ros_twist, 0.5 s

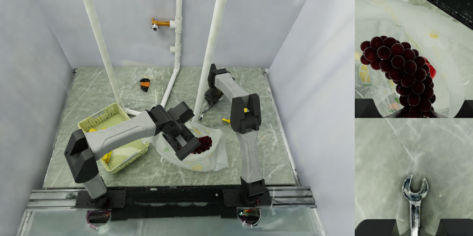R 475 -200 14, 23 -23 -94, -68 -73 1, 15. L 225 -15 161, 9 -38 -92, -55 75 -36, 39. Camera -177 18 953, 52 -3 -86, -2 -100 3

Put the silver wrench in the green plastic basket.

right_twist: {linear: {x: -0.001, y: 0.001, z: 0.000}, angular: {x: 0.00, y: 0.00, z: 0.00}}
right_gripper: {position: 0.000}
left_twist: {linear: {x: 0.010, y: -0.001, z: -0.031}, angular: {x: 0.01, y: 0.01, z: 0.01}}
left_gripper: {position: 0.028}
